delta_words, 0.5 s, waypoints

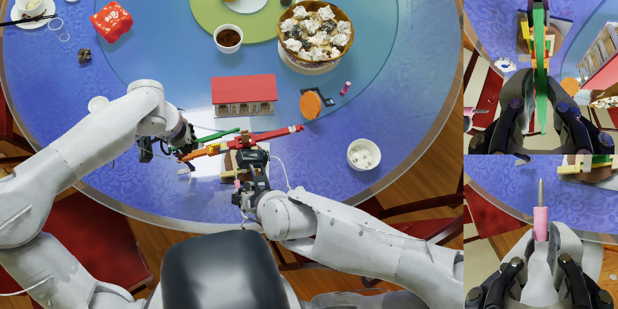R 12 896 241, -40 81 44, 92 36 17, 14. L -108 906 379, 30 95 7, -19 -1 98, 12. Camera 1139, -1 93 36, 100 1 0

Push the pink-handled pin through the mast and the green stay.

R tipaway 0 close 14 L right 4 down 14 away 1 tipaway 0 close 12
